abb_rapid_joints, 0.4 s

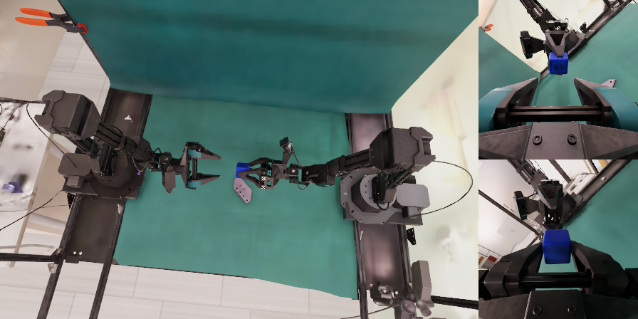R joints -3 10 51 -2 -57 47, 3 -2 165, 0 100 -8, 70 -5 -71, 39. L joints 0 0 69 0 -68 45, 5 90 174, 2 -100 -1, -70 0 -71, 60. Camera -301 -4 1026, 37 2 -93, 10 -99 2
T_ROB_R: MoveAbsJ [-2.7,10.4,51.3,-2.5,-57.5,46.9], vmax, fine, tool0;
T_ROB_R: g_MoveTo 38.9;
T_ROB_L: MoveAbsJ [0.1,-0.2,68.5,-0.1,-67.6,45.2], vmax, fine, tool0;
T_ROB_L: g_MoveTo 59.9;

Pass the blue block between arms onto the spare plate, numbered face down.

T_ROB_R: MoveAbsJ [-1.2,5.4,48.9,-1.4,-36.9,46.6], vmax, fine, tool0;
T_ROB_R: g_MoveTo 27.9;
T_ROB_L: MoveAbsJ [0.5,-10.1,78.2,0.6,-67.8,45.0], vmax, fine, tool0;
T_ROB_L: g_MoveTo 61.2;
